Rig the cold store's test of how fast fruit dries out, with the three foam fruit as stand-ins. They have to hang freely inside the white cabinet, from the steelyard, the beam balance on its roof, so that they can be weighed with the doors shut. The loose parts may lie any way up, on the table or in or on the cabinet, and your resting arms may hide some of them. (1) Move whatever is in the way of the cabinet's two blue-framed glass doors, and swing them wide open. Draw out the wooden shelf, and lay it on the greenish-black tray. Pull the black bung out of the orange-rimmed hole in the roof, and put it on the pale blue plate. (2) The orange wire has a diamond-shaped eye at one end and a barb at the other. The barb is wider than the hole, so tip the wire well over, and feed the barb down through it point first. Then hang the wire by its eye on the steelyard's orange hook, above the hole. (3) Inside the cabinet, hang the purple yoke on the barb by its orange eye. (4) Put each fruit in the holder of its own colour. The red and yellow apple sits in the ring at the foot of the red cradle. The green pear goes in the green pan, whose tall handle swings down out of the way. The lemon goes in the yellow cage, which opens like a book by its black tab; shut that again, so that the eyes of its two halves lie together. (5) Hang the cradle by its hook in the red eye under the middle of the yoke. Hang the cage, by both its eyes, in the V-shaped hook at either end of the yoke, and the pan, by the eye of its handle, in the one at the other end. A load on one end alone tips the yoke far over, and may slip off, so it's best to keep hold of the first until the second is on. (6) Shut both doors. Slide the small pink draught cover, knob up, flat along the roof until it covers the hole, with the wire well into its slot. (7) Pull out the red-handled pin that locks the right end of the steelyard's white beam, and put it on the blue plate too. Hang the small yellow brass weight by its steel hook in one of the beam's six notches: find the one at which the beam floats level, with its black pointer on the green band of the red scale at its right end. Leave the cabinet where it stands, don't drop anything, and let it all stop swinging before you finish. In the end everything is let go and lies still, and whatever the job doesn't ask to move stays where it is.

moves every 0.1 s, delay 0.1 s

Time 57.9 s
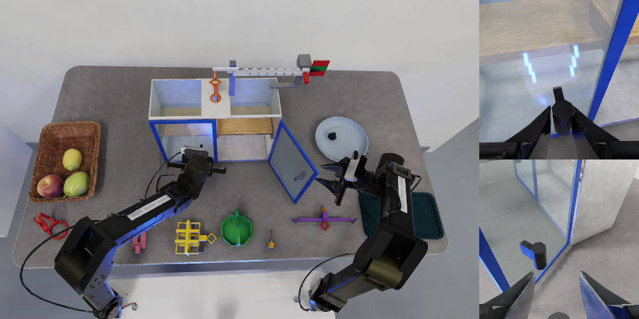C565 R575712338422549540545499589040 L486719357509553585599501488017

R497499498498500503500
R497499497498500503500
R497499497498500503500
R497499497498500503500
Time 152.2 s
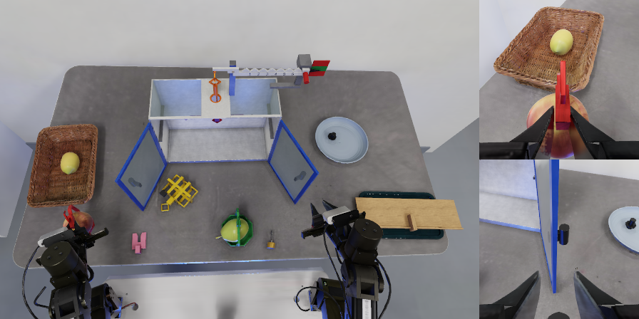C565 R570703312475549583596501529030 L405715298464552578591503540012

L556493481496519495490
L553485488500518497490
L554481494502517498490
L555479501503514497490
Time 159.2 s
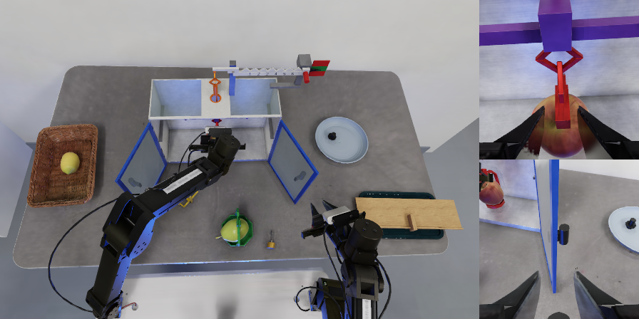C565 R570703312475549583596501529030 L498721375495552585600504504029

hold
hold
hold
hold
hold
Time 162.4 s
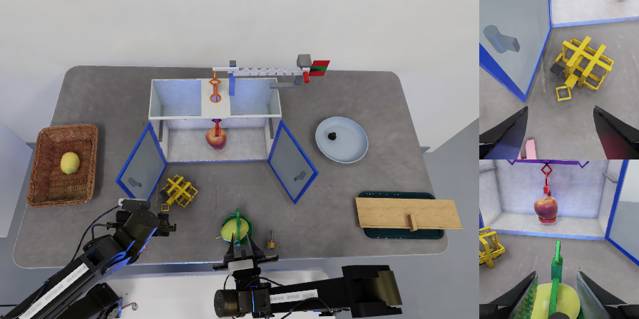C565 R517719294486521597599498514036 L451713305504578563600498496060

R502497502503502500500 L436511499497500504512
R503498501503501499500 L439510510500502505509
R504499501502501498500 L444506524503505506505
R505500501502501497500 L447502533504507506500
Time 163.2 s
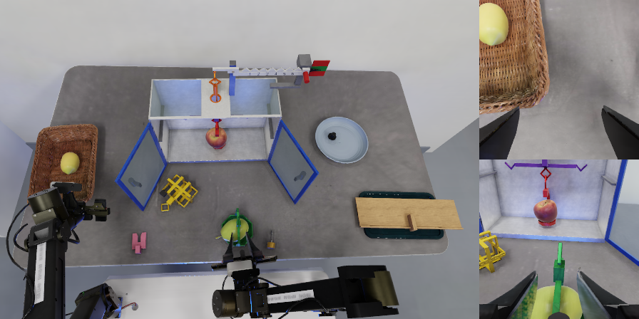C565 R516718294487519597599500513036 L403721318494582557600507501074

R504499501 L459506546500498498500
R503499501 L464506543499497497500
R503499501 L471505539498496496500
R502500501 L475504534498495496500
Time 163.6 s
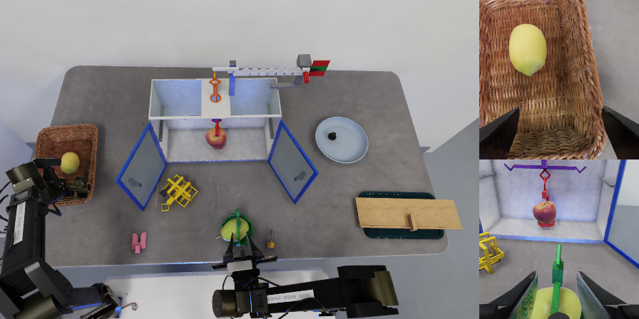C565 R517718294488518598599499513036 L386725334494584554600505504074

R502500501 L481504527498495496500
R502500501 L484505521498495496500
R502500500 L489504515498496497500
L492502510498497497500
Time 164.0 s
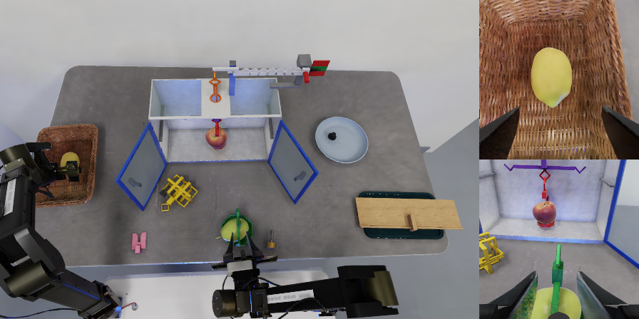C565 R517718294488518598599499513036 L378727345494586551600501510074

L496500506
L498500503
hold
hold
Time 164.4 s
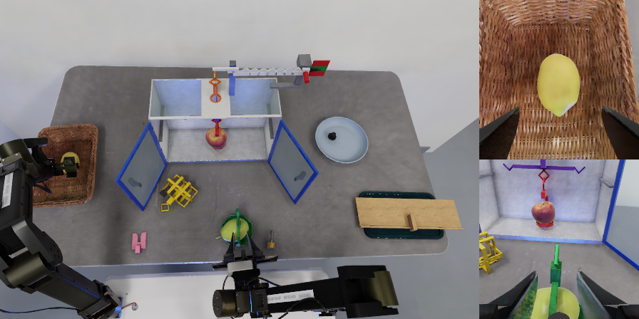C565 R517718294488518598599498512036 L376728347495587550599500511074

hold
hold
R499505506
R498510512500501501500
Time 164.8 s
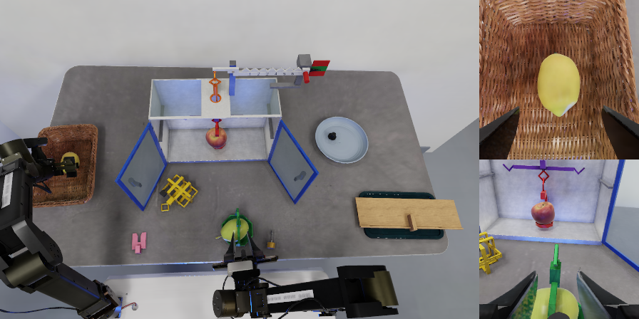C565 R517718295488518598599498512036 L376728347495587549599499512074

R497507510
R495507508
R497509509
R497510509
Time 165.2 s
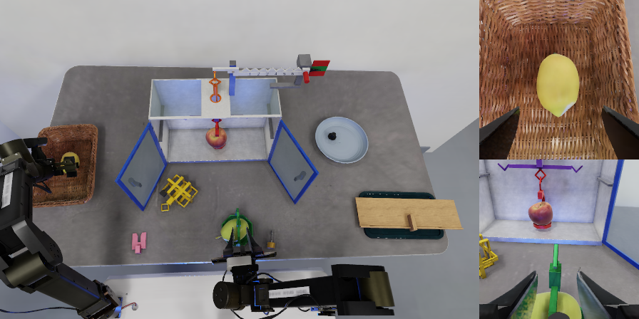C565 R517721298490517598599499510036 L376728347495587550599499512074

R496506506
R496505505498498501500
R497506505
R498507506
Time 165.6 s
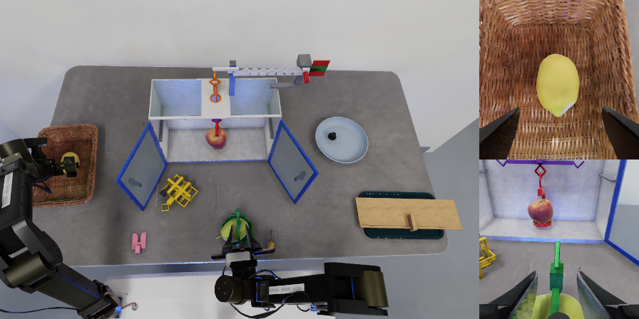C565 R516723301490517598599499510036 L376728347495587550599499512074

R497507506499499501500
R497507506
R497505504
R498502502
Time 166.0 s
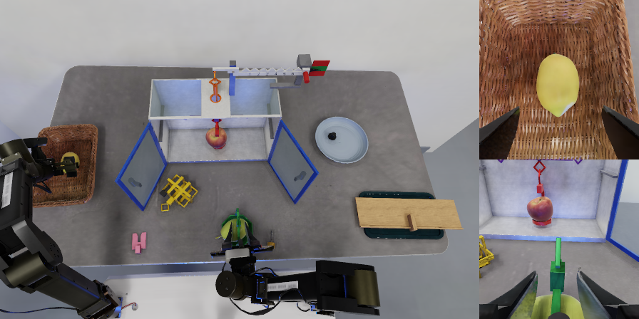C565 R516725303490517598600500510036 L376728347495587550599499512074

R498502500
R499502500
R499502500
R499502500
R499502500
R499502500
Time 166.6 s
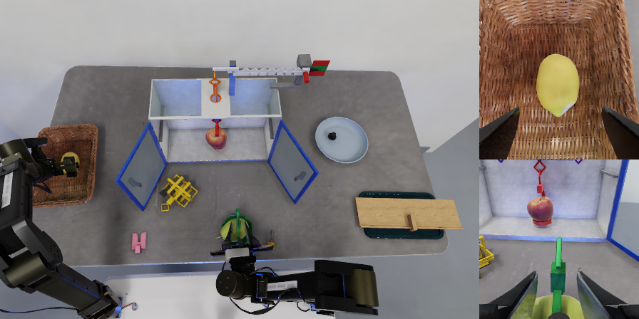C565 R516725303490517598599500510036 L376728347495587550599499512074

hold
hold
hold
R500500500500500500464
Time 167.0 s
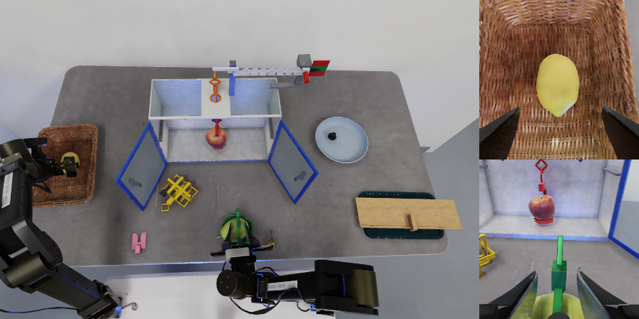C565 R516725303489518598599500511036 L376728347495587550599499512074

R500500500500500500464
R500500500500500500478
R500500500500500500489
R500500500500500500489
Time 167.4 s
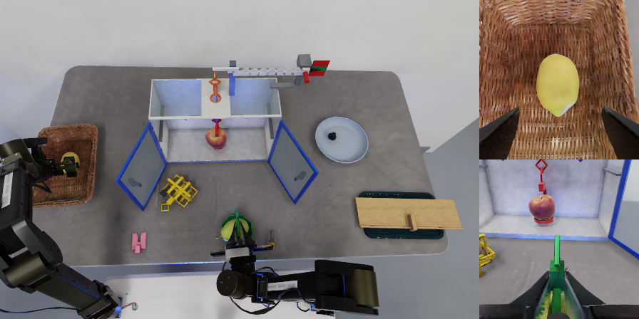C565 R516725303489518598599500511012 L376728347495587550599499512074

R500500500500500500489
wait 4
R500485500
R500469501
R503467514500503500490
R506476525500505499490
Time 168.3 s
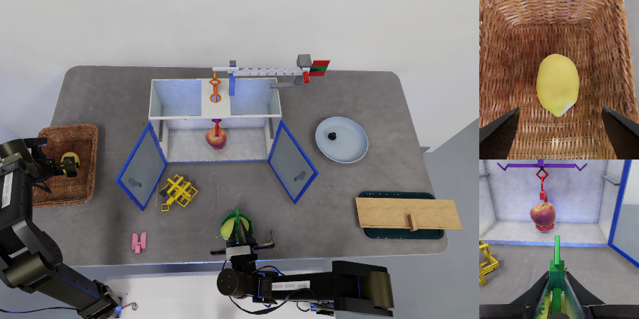C565 R516719304489518598599502511012 L376728347495587550599499512074

R505487522500503498490
R503491524500503499490
R504493531501504500490
R506493537501506501490
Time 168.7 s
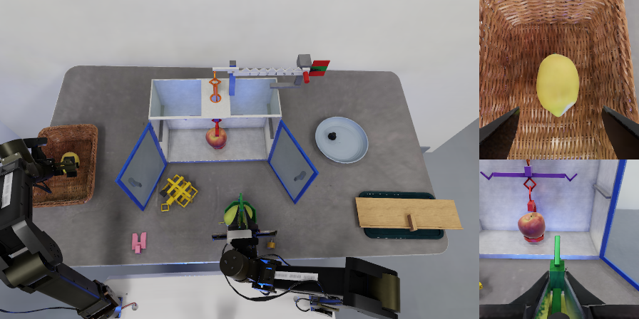C565 R518715314495519598600499505012 L376728347495587550599499512074

R503493528501504501490
R502493528501503501490
R504493533501504501490
R505493538501505501490
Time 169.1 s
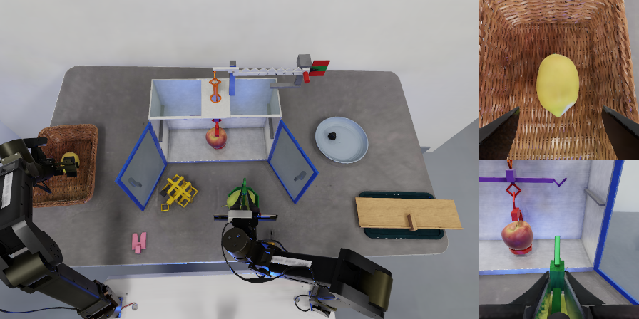C565 R521714325502519598600499498012 L376728347495587550599499512074

R503494528501504501490
R503494528501504501490
R504494533501504501490
R506493539501505501490
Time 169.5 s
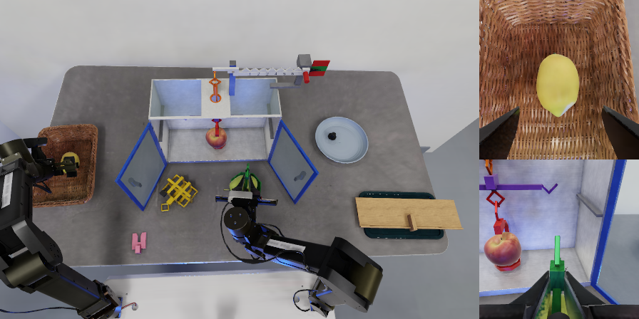C565 R523713337508519598600499492012 L376728347495587550599499512074

R503494528501504500490
R504495528501504500490
R505495533501504500490
R507495537501505500490
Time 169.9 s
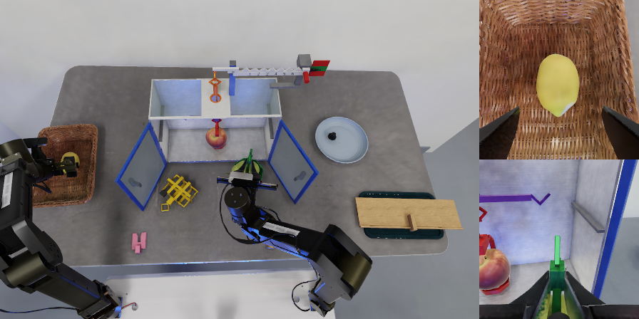C565 R525711350515519597599499485012 L376728347495587550599499512074

R504495528501504500490
R503497524500503500490
R502497522500503500490
R503497521
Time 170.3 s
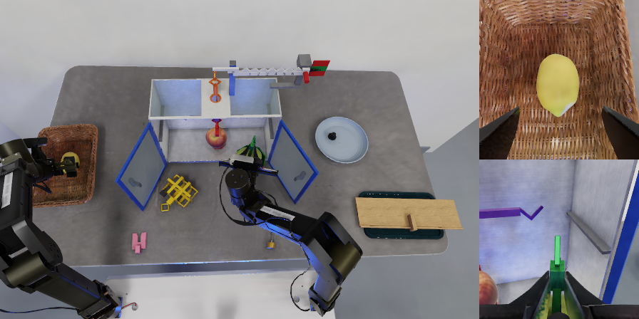C565 R527710360520518596598499480012 L376728347495587550599499512074

R502498517501502500490
R501498514
R500498511501502501490
R500496510
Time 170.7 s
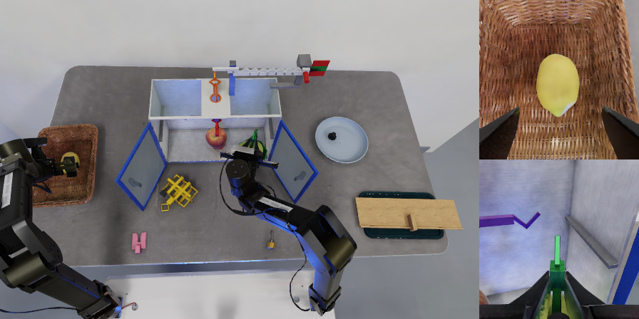C565 R528710366523518596597498477012 L376728347495587550599499512074

R500497510
R501498510500502500490
R500499509
R500499507
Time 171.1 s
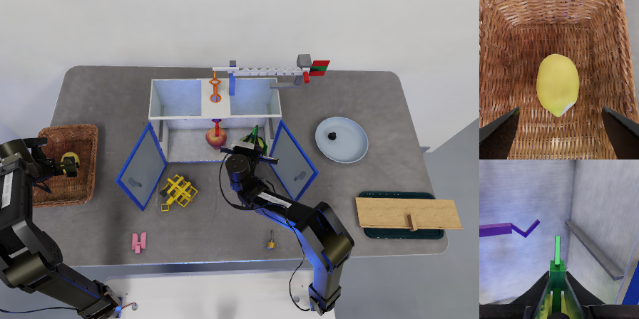C565 R528710369524518595597498476012 L376728347495587550599499512074

R500499504
R499498503
R498499502
R498499502
R499499502
R498498502
R498498502
R499498502
R499499502
R498499502
R498499502
R498498502
R499498502
R498498501
R499497509
R499496517
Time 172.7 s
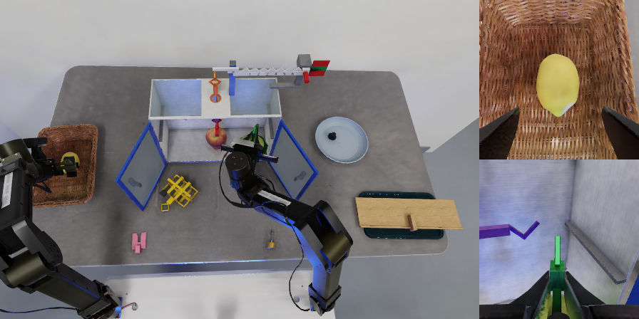C565 R529710371525519595597498475012 L376728347495587550599499512074

R499496522502500501490
R499497521
R498497521
R499496522
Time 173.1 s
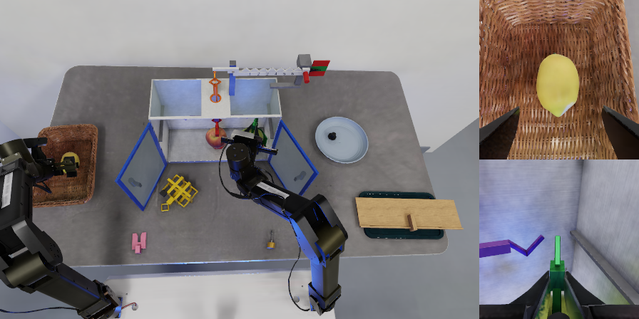C565 R529709378525518595597499475012 L376728347495587550599499512074

R494499514501497500490
R490502505501495499490
R487504501501492500490
R487506501501491500490
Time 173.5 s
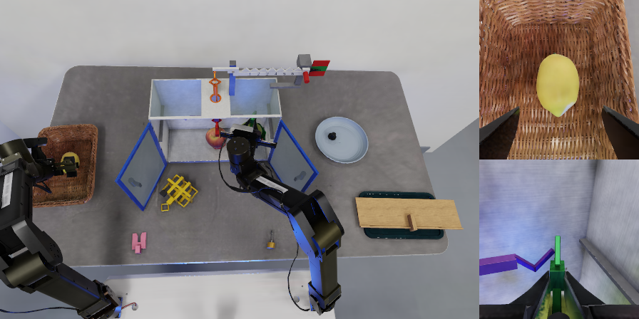C565 R527709382522517596598499478012 L376728347495587550599499512074

R488508501500490500490
R490508501501490501490
R493510501501491501490
R493510502502492501490
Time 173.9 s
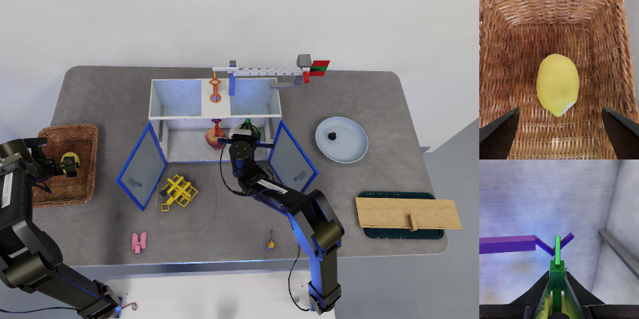C565 R523713381510518598600498490011 L376728347495587550599499512074

R493511502501494501490
R493511502501495501490
R494508501501496501490
R496505501
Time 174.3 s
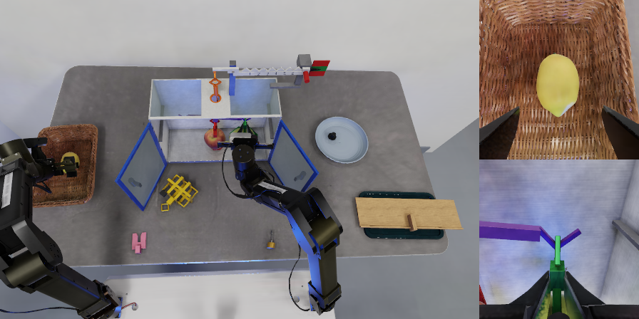C565 R521717382502518598600499498011 L376728347495587550599499512074

R497504501501498500490
R497506501
R496508501501497500490
R496509501501497500490
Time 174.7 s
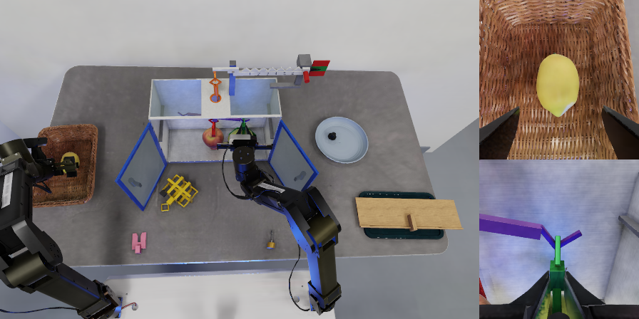C565 R520719382500518598600499500011 L376728347495587550599499512074

R497505501
R498502501
hold
hold
